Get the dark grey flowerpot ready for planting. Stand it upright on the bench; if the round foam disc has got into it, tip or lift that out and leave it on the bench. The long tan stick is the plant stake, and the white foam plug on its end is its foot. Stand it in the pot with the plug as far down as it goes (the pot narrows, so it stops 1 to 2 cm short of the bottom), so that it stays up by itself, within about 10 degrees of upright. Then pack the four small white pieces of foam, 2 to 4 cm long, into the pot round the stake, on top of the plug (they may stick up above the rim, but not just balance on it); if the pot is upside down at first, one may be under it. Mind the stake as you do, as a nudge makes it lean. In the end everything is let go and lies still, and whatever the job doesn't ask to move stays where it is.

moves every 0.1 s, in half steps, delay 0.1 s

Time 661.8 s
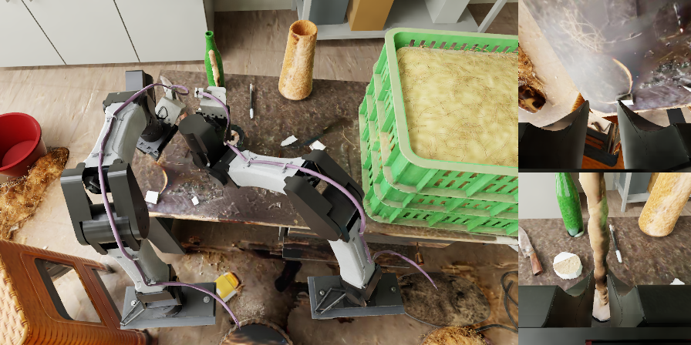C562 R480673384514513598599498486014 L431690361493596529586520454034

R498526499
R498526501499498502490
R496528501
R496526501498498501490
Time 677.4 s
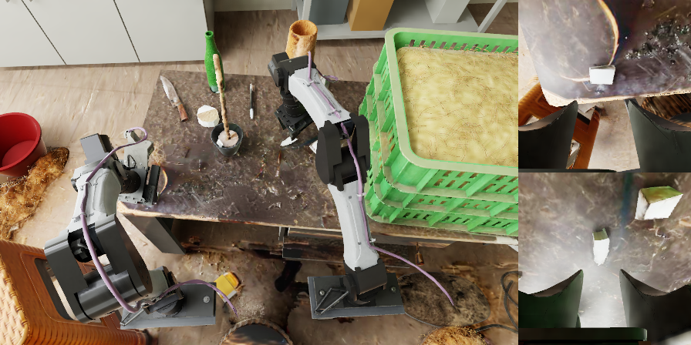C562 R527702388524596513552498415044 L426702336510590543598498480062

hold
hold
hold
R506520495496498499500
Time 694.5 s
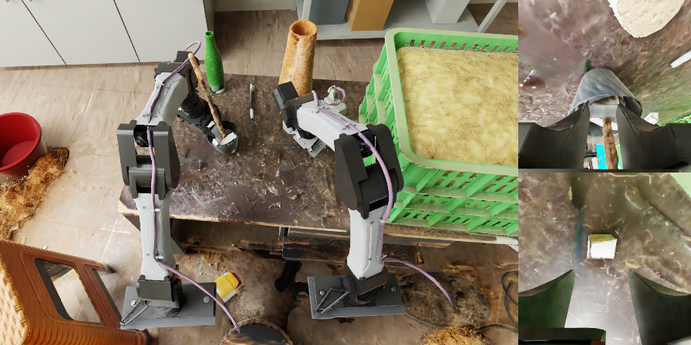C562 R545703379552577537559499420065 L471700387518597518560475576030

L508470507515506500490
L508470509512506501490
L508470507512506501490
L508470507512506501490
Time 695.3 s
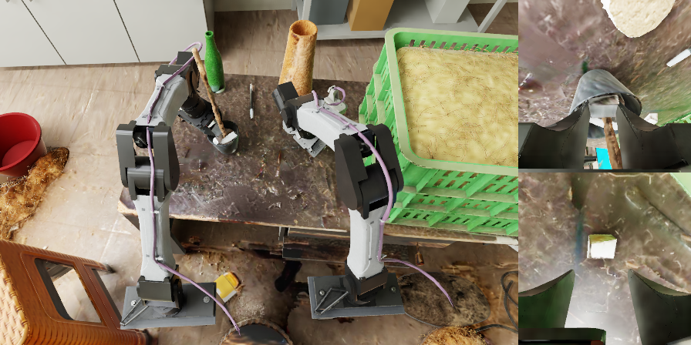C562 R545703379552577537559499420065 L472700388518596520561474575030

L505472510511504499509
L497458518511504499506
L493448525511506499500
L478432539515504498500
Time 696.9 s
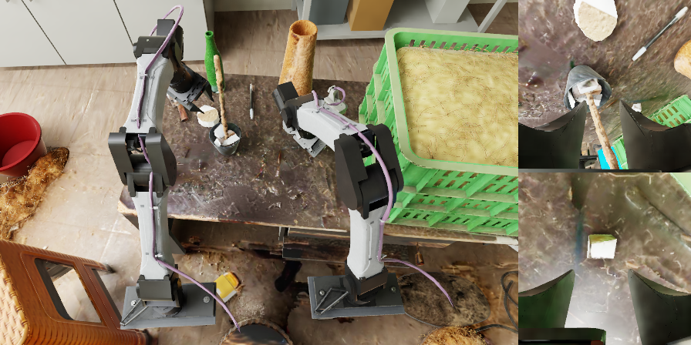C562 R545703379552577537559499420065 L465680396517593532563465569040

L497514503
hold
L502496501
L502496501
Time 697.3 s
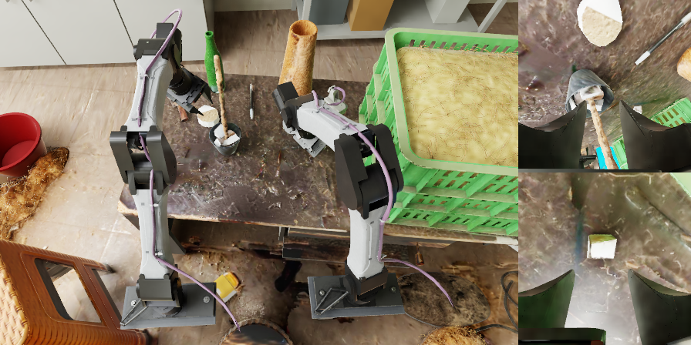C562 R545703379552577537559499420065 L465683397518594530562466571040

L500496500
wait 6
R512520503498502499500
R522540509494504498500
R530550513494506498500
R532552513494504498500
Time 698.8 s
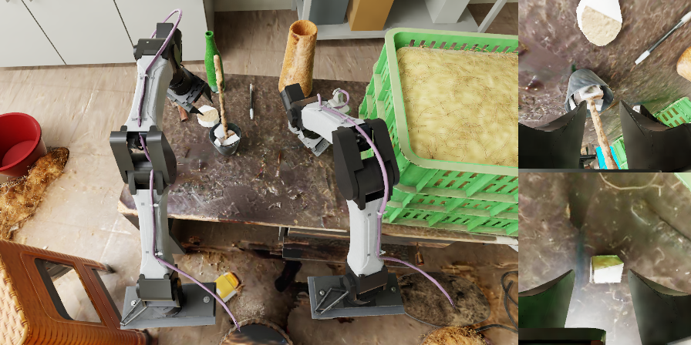C562 R550711385553577536556500417065 L465683397518594530562466571040

R510524493
R507518492498500501500
R507514492
R507514490
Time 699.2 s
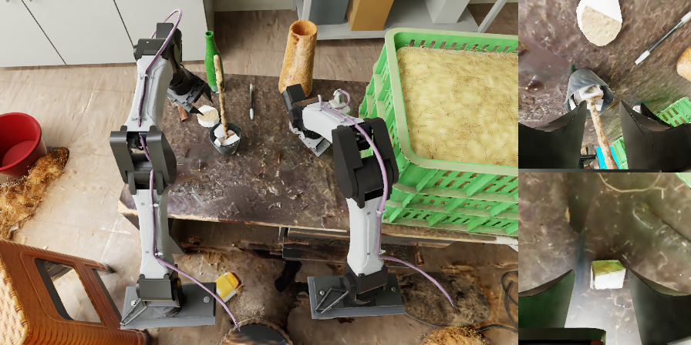C562 R550712385553577536556500417065 L465683397518594530562466571040

R508514488
R508514488
R507510490496500499460
R504506493498500499460
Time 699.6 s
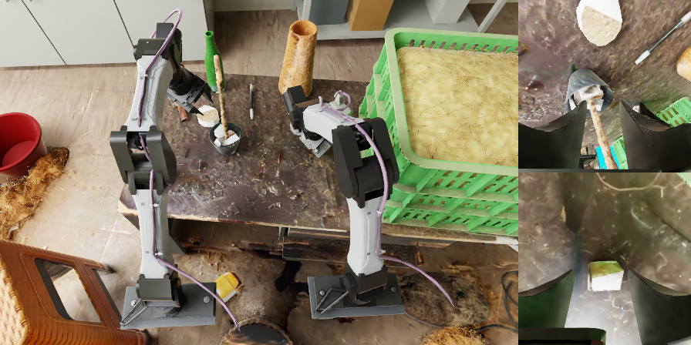C562 R551713385553577535556499417047 L465683397518594530562466571040

R501502496500500500474
R499496498501500502486
R470476504502500521486
R439456509503502540486
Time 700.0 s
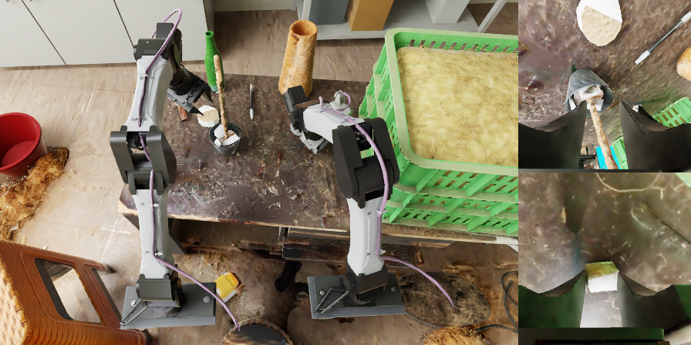C562 R551713384553577536556500417035 L465683397518594530562466571040

R393424517503502568490
R354394531509502586490
R333378537510508596490
R327378529506510602490
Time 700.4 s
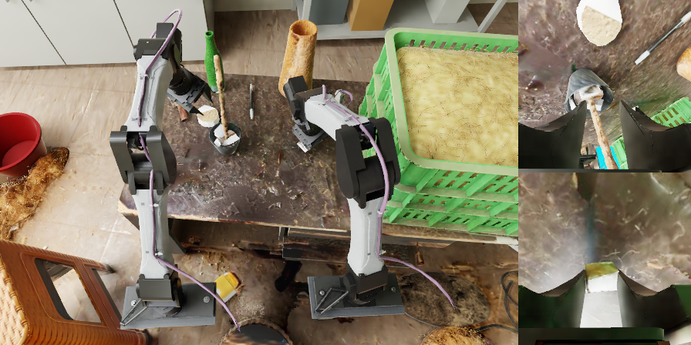C562 R539708384531590530553510416035 L465683397518594530562466571040

R325386520500512606490
R325392514496514607490
R337400517496514599490
R348410523499514589490
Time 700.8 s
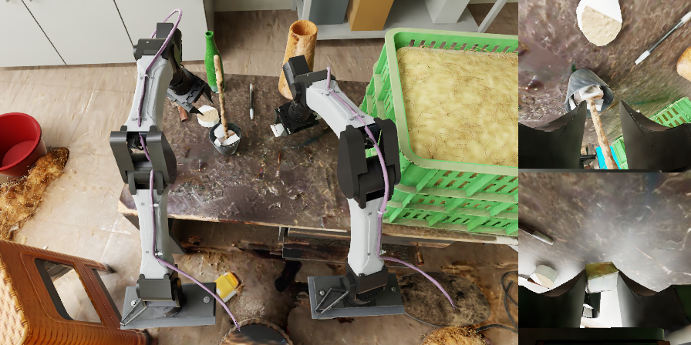C562 R514695388482594529534533412035 L465683397518594530562466571040

R367430526505510568490
R388452522508506552490
R404478501507500533490
R416504480502496521490
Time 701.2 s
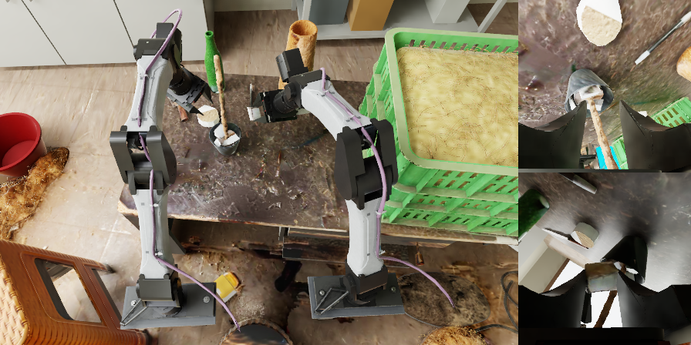C562 R498686395457582539518550415035 L465683397518594530562466571040

R436508475501494513490
R451496484502494509490
R471488494502498507490
R480488496
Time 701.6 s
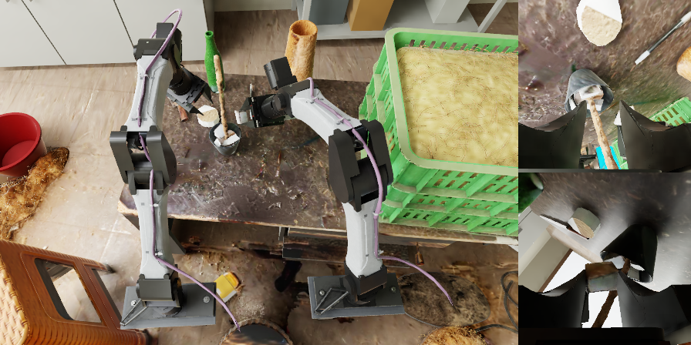C562 R491689392453580538518551416035 L465683397518594530562465571040

R483490493
R483490493
R483488493
R485488496
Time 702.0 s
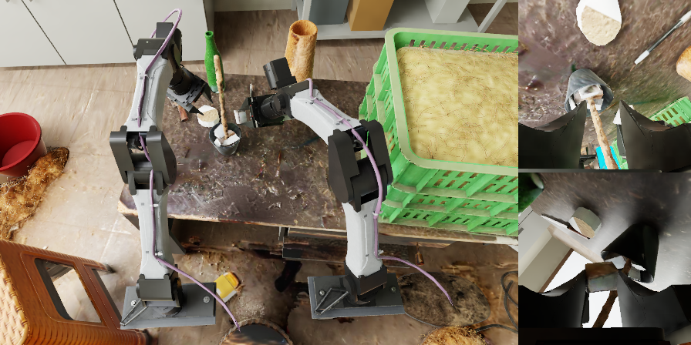C562 R490689392453579538518551416035 L465683397518594530562465571040

R488490497
R494490498
R498490501
R499492502
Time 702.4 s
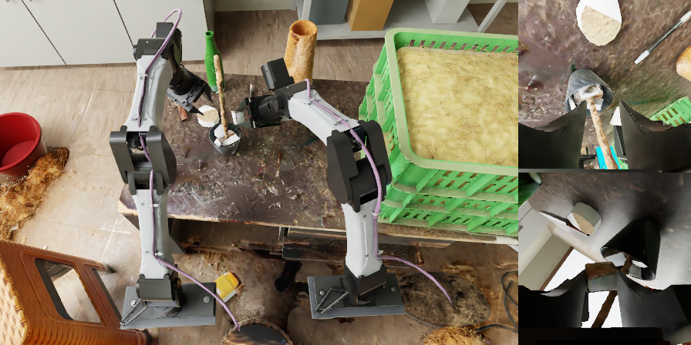C562 R489688391452579538518551416035 L465683397518594530562465571040

R499492502
R499492502
R499492502
R499492502
R499492502
R499492502
R499492502
R499494502
R499494502
R483488487496482515490
R464482473491464531490
R465486475488460534490
R474504482484460533490
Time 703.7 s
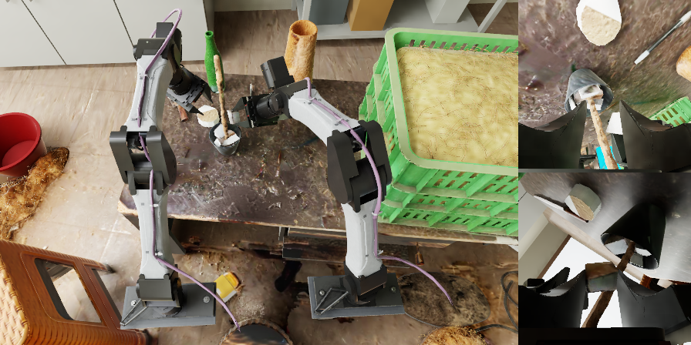C562 R485684389442575532521552417035 L465683397518594530562465571040

R493536496481470522490
R503554503481478515490
R504558501483486510490
R505556497486492504490
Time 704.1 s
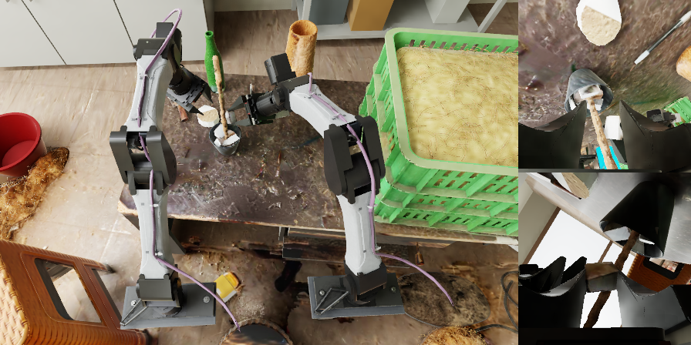C562 R483686388429568518526549417035 L465683397518594530562465571040

R503550497489494501490
R504546499494496500490
R506544502494498500490
R507542504494498498490
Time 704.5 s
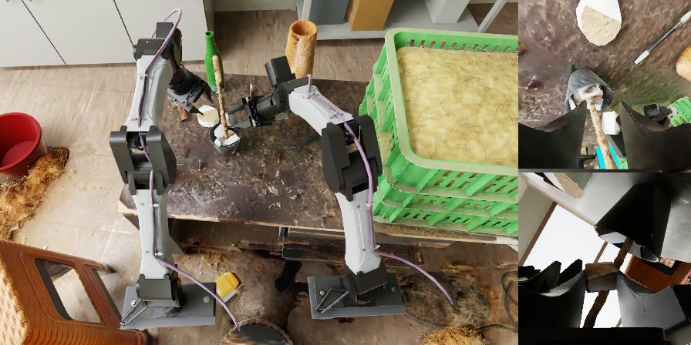C562 R482686388427567516526549417035 L465683397518594530562465571040

R508546500492498498490
R508546500492498498490
R508546500492498498490
R508546500492498498490
R508536502494498498514
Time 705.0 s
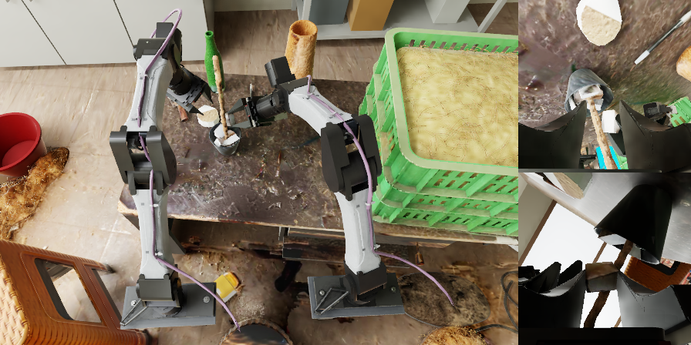C562 R482689388427567514527547416035 L465683397518594530562465571040

R506518502498498499509
R505482506506496502506
R503458511510494503500
R516440523510496503500
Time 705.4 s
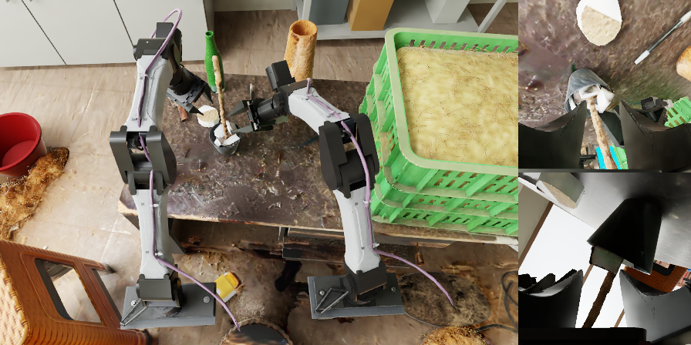C562 R483690388428568513529546416044 L465683397518594530562465571040

R529432537512498503500
R539444538506502502500
R542458535
R531474522498502499500
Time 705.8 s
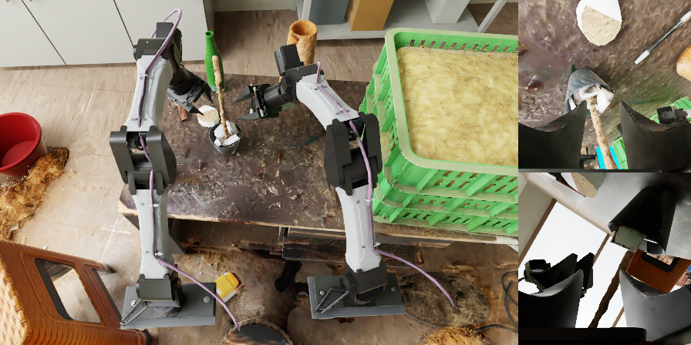C562 R488681393427567515528549417044 L465683397518594530562465571040

R520482510496500499500
R510488503
R504490501498500499500
R502494501
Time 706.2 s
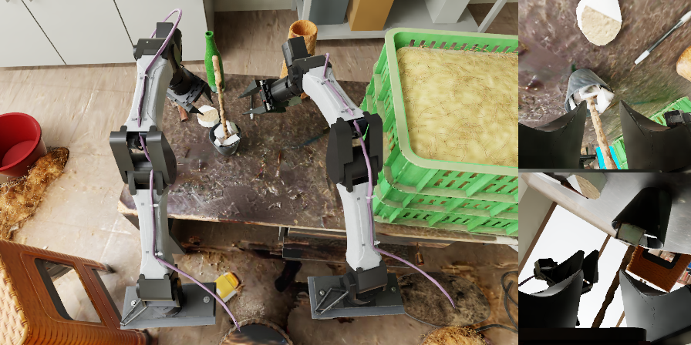C562 R492679395428568514528546416044 L465683397518594530562465571039

R502494501
R501494502
R501494502
R501494502
R501494502
R501496502
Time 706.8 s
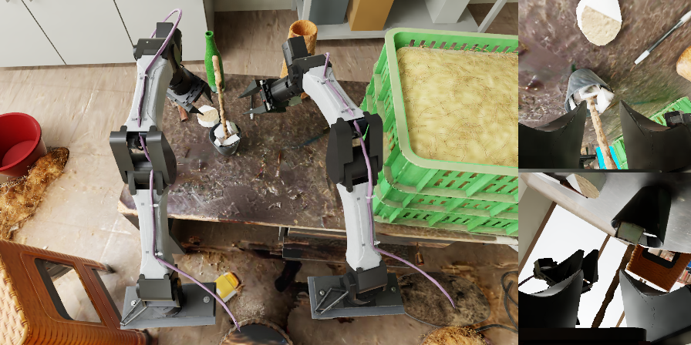C562 R492679395428568513528546416044 L465683397518594530562465571039

hold
hold
hold
hold
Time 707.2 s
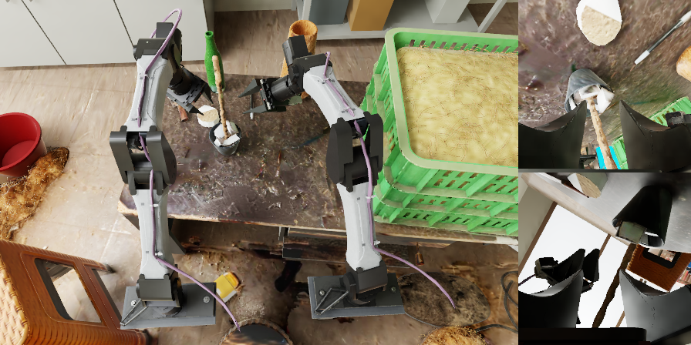C562 R492678395428568514527546416044 L465683397518594530562465571039

hold
hold
hold
hold
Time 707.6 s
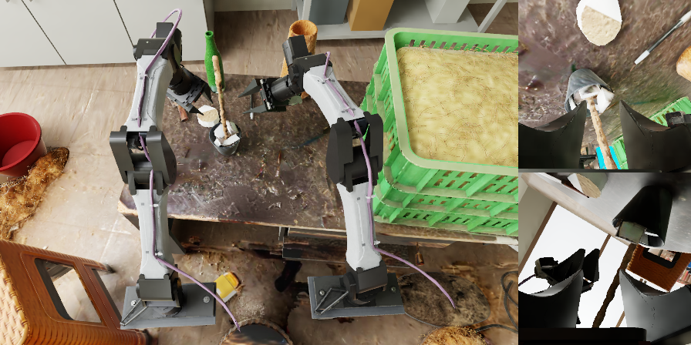C562 R492678395428568514527546416044 L465683397518594530562465571039

hold
hold
hold
hold
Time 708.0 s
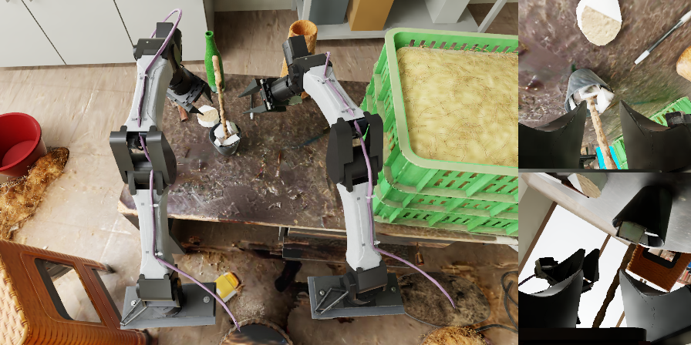C562 R492678395428568514527546416044 L465683397518594530562465571039

hold
hold
hold
hold
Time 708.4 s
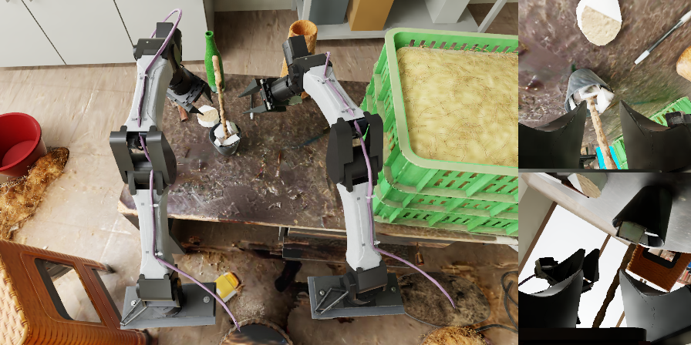C562 R492678395428568514527546416044 L465683397518594530562465571039

done
